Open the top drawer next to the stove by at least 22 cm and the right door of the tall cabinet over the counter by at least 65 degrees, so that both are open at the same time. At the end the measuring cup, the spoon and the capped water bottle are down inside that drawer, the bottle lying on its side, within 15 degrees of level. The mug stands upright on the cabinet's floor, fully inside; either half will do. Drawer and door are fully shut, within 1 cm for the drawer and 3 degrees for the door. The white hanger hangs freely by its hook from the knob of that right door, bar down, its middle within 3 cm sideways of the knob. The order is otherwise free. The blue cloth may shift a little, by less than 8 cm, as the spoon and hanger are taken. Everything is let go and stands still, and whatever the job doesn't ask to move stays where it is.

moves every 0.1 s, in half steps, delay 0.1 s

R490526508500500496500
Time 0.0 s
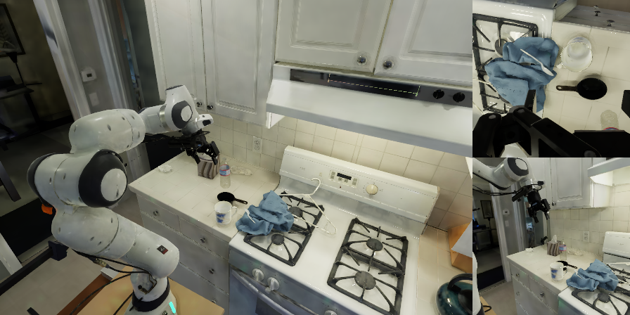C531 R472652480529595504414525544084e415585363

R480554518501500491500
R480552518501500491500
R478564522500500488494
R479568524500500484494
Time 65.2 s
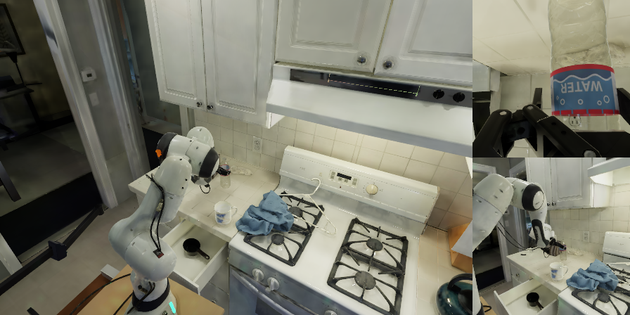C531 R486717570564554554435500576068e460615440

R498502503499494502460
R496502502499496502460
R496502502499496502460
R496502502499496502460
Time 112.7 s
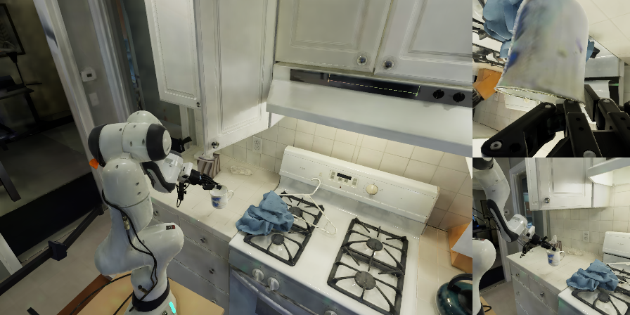C531 R481699504587548512480513597010e428586408

R489482479494502499491
R489482479494502499491
R489482479494502499491
R489482479494502499491
R489482479494502499491
R488484481495502501491
R489488487
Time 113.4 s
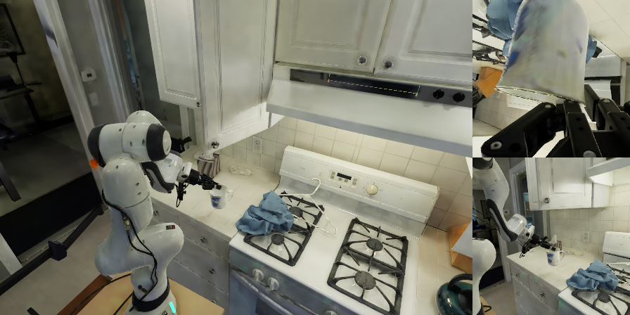C531 R481698503587548510481515597010e428586407

R495492492
R499496495
R500498496
hold
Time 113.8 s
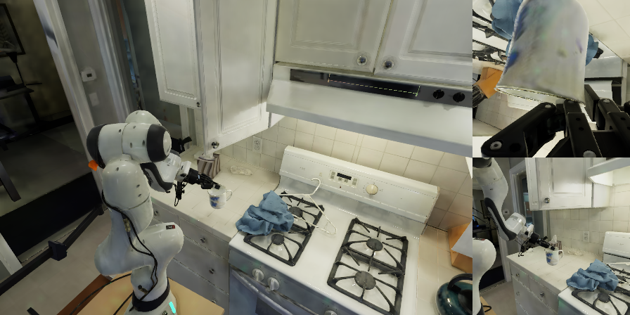C531 R480696502587548510481515597010e428585405

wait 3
R492476521500498500491
R485454540500494500491
R474422571501488498491
R467400592501484498491
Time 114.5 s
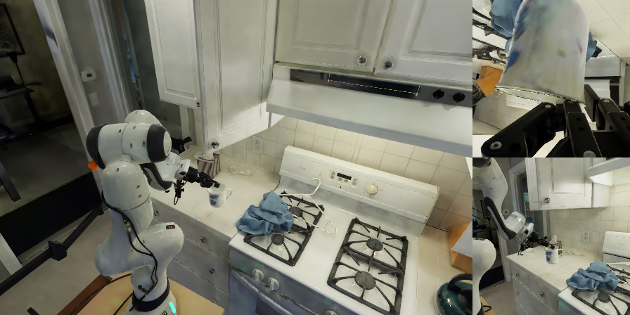C531 R479693504587549511479516596010e429585404

R462388603501484498491
R462384608500484500491
R462384608500482500491
R463386610499482497491
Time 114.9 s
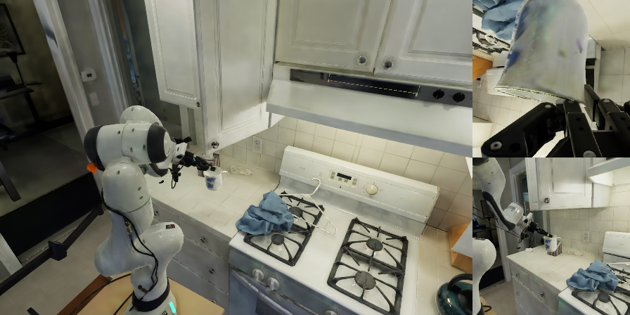C531 R473677517585549519470515594010e429585402

R463388610499482497491
R462390612499482497491
R463390613499482497491
R466392617499480497491
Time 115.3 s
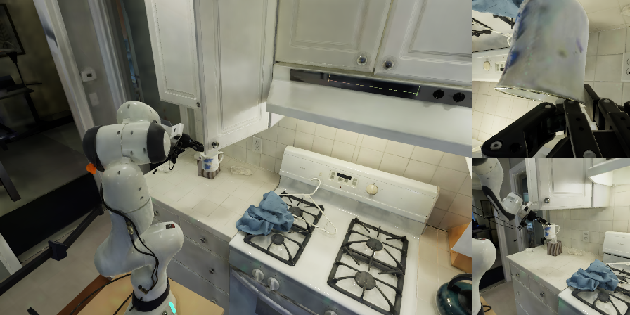C531 R467658531583549527461515591010e428584401

R473388616500476496491
R478386615500472496491
R491380606501466498491
R503374597501460498491
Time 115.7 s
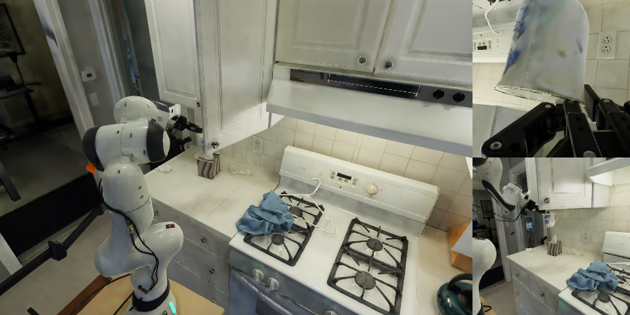C531 R463639543579549537451516585010e428585402

R523368583501456498491
R535362567501452498491
R540358554501450498491
R541358548504448498491
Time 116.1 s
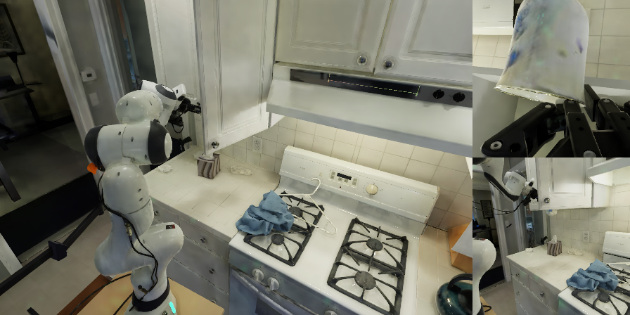C531 R466618553569550552434516573010e431584400

R551378567504454498491
R560398591503460495491
R560440610503472495491
R557474627503484490491
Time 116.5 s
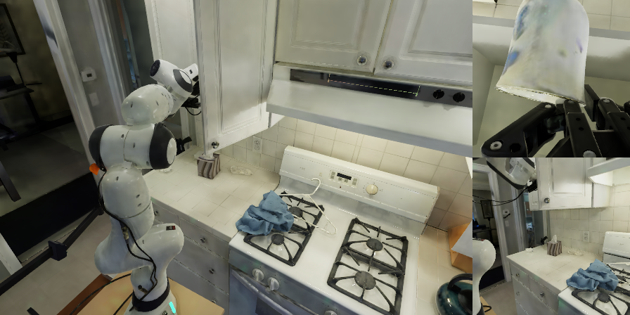C531 R475599557554551567418513556010e434584398

R552498636503492490491
R536506619504498489491
R539506618504500489491
R544504619506500490491
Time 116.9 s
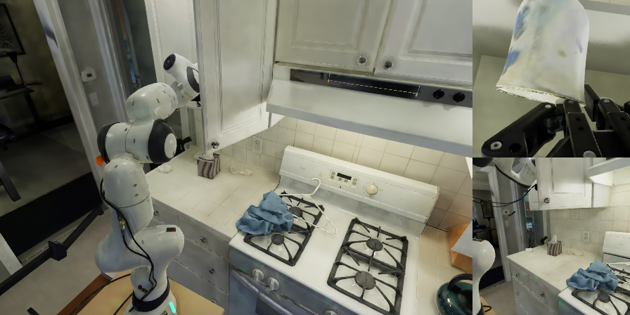C531 R482597568551552569416514552010e432587409

R553502622505500491491e509570633
R546502606506500490491e513564615
R549508610505500491491
R550514608504500493491
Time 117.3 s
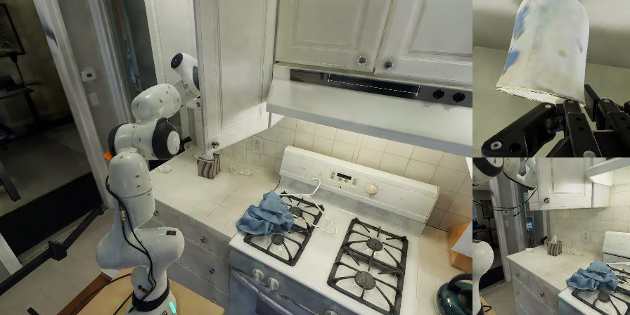C531 R487597579551551569416515552010e432593421

R548516607503500495491
R542518594
R533530582
R526538569
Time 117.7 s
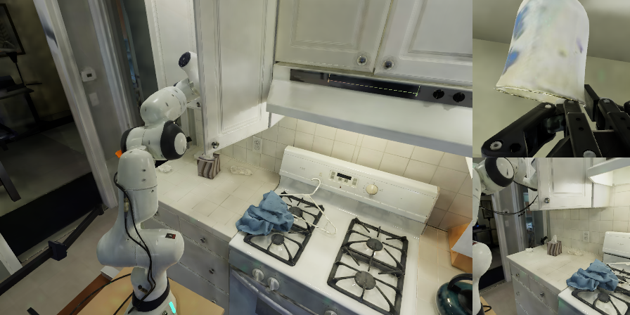C531 R493597588551550570416515552010e435600432

R521544559
R517542550
R513540540
R509538536
